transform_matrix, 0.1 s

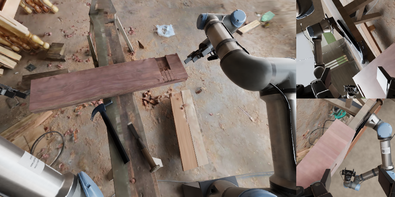R 658 -322 84, -52 83 -20, -57 -16 81, 73. L 499 462 143, -39 -87 -31, 44 12 -89, 72. Camera 148 24 699, 44 -12 -89, -15 -99 6
right matrix: -0.640 -0.569 -0.516 0.658 -0.531 -0.157 0.833 -0.322 -0.555 0.807 -0.202 0.084; gripper: 0.073
left matrix: -0.811 0.436 -0.391 0.499 0.482 0.118 -0.868 0.462 -0.333 -0.892 -0.306 0.143; gripper: 0.072

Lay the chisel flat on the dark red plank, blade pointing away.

right matrix: -0.297 -0.724 -0.623 0.646 -0.619 -0.351 0.703 -0.320 -0.727 0.594 -0.344 0.112; gripper: 0.072
left matrix: -0.546 0.641 -0.539 0.458 0.721 0.032 -0.692 0.392 -0.427 -0.766 -0.480 0.138
